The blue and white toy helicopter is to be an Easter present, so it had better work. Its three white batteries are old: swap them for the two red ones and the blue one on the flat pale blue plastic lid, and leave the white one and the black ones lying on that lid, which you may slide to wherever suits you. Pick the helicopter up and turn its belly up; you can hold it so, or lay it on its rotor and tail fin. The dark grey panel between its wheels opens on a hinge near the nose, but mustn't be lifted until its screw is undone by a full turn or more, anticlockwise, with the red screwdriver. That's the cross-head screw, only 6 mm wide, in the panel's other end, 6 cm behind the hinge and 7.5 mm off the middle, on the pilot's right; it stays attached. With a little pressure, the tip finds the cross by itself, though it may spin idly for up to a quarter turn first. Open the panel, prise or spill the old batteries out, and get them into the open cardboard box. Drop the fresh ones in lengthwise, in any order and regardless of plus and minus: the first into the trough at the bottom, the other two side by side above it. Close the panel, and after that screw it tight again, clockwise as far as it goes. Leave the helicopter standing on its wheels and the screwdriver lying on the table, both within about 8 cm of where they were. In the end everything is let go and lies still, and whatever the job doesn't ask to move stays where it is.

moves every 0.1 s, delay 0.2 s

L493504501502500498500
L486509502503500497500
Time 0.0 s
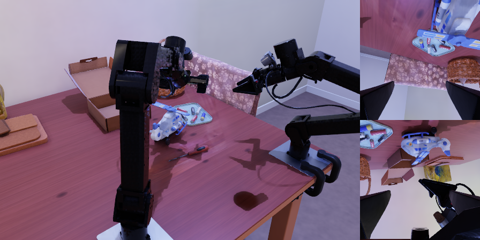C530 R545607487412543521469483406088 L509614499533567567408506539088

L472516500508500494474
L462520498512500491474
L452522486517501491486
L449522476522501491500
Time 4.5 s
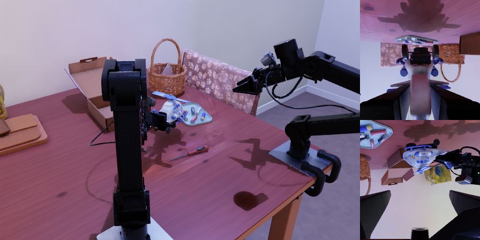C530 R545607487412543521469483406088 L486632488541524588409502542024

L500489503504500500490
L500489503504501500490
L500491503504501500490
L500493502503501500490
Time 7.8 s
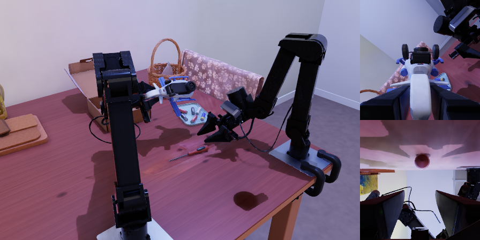C530 R518647473415531457545499411046 L487618498584508553531573439024

hold
hold
hold
hold
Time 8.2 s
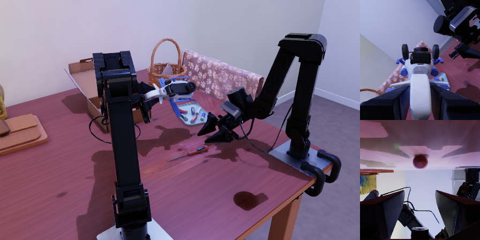C530 R519647472416531457545499411046 L487618498584508553532572438024

R499503499
R498506499
R495511499
R493514498
R493517498
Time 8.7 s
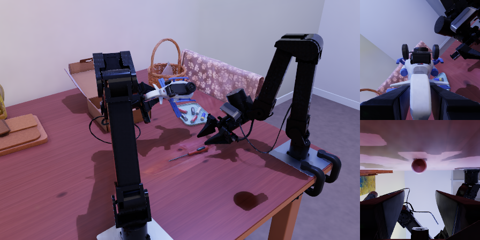C530 R518649472416531456546499411046 L487618498584508553531572438024

R494518499
R495514501
R497509501
R498505502501501501460
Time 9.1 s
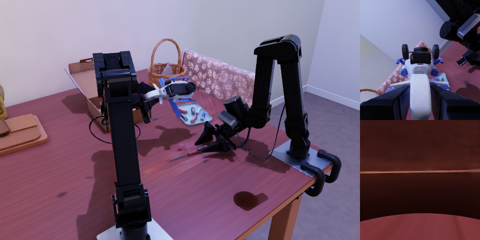C530 R516656470416532455547498412046 L487618498585508553531572438024

R499504502500501501460
R499502502500501500468
R499501502500502500483
R500499502500502499483
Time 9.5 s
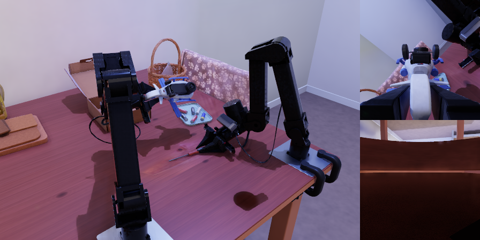C530 R516658470416530455547500412017 L487618498585508553531572438024

R500497502500502499483
R499491501
R499487501498501498490
R502481500491503495490
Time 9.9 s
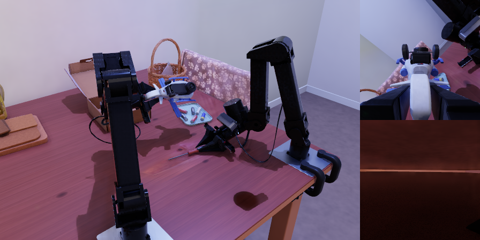C530 R516656470415530456546501411017 L487618498585508553531572438024

R505478498484506491490
R508480495472509486490 L501501499
R510485493463512481490
R511488492454515478490 L504504498
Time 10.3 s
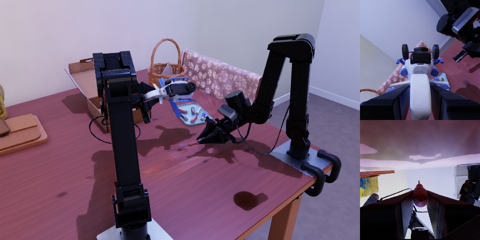C530 R516648470415529456542488410017 L487618498585508553531572438024

R512488491450517476490 L508508497
R511488492448518475490 L514513494
R510488493447518475490 L517517493500500500490
R510489493447519475490 L516516493
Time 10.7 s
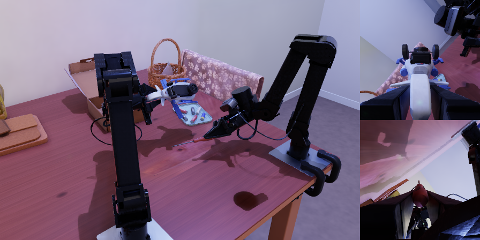C530 R521642466415527456517434427017 L489620497585508552531573438024

R510488493447519475490 L514513493
R510488494448519475490 L508508496
R510489494448519475490 L504504498
R509491495453517477490 L500502500
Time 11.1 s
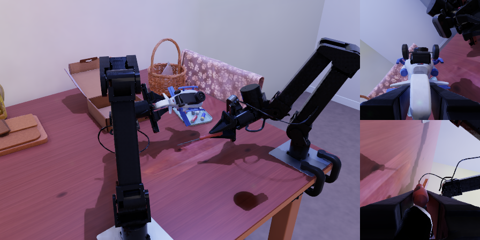C530 R525636462413524457482403482017 L495625494586508550529573438024

R508493497458515479490
R506496499469511485490
R504498500478509489490
R501498501489505494490
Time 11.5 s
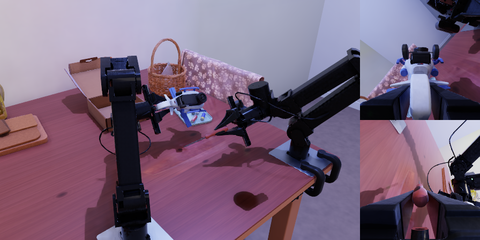C530 R529632460412525460458420542017 L496626494586508551530573438024

R499498502496503497490
R498498503
R497496503
R498496503
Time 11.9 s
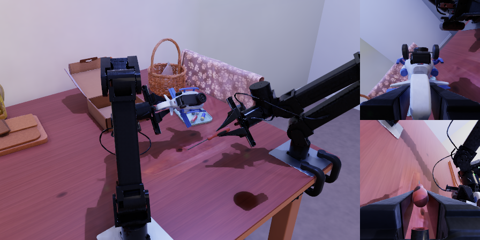C530 R530633459412526460455427551017 L496626494585508552530573438024

R498496503
R498498502
R499498502
hold
